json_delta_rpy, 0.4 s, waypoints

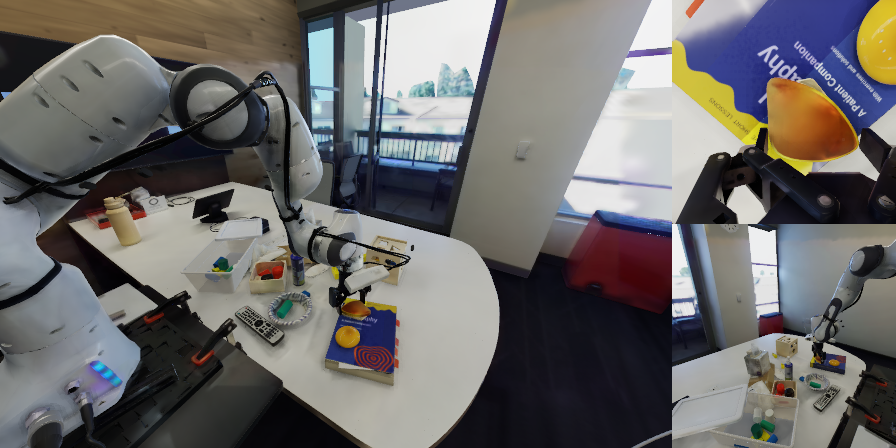R 519 -289 50, -5 -9 -99, -86 51 -1, 88. Camera -7 -537 643, 78 45 -43, 50 -87 -1

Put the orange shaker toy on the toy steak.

{"arm": {"position": {"x": -0.5, "y": -0.5, "z": 5.9}, "rotation": {"roll": -0.6, "pitch": -0.3, "yaw": 0.1}}}
